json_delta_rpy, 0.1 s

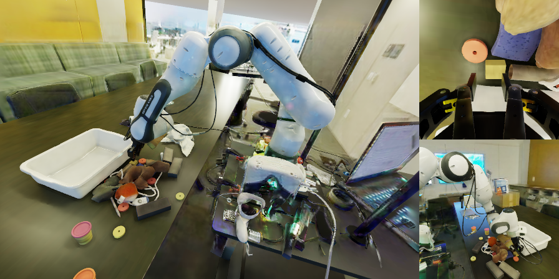R 663 72 47, 25 3 -97, -13 99 0, 40. Camera 183 647 634, 16 -83 -53, -95 -28 15

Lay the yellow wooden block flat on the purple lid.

{"arm": {"position": {"x": 0.2, "y": 0.0, "z": -1.3}, "grip": 0.46}}
